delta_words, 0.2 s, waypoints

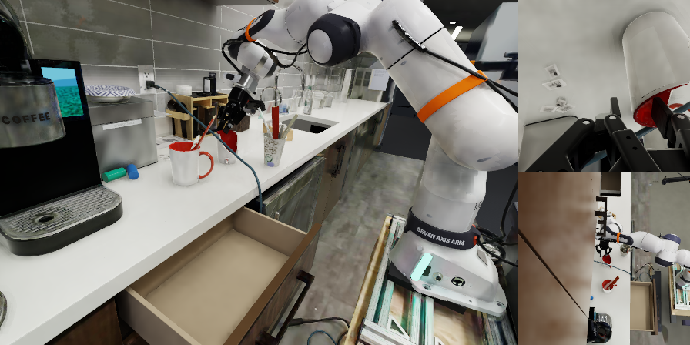R -114 242 936, -35 82 -45, 70 -8 -71, 36. Camera 554, 4 40 92, 100 -9 0

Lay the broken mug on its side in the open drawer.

R left 1 down 5 near 6 ccw 1 tipleft 1 close 1
